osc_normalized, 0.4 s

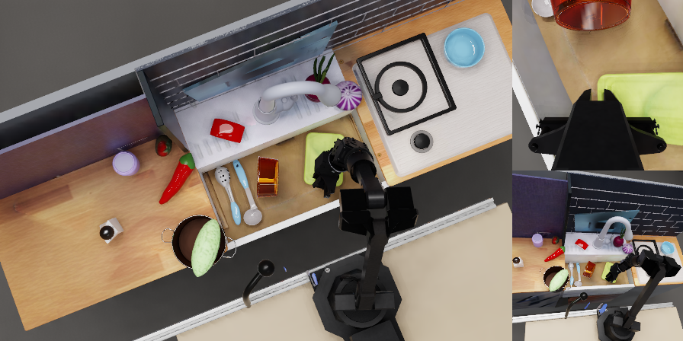R 227 -28 -51, -18 39 -90, 83 -43 -35, 14. Camera 189 117 1278, 8 -2 -100, -37 -93 -1

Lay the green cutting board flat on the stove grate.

[0.009, -0.002, -0.062, 0.000, -0.001, 0.000, 0.44]
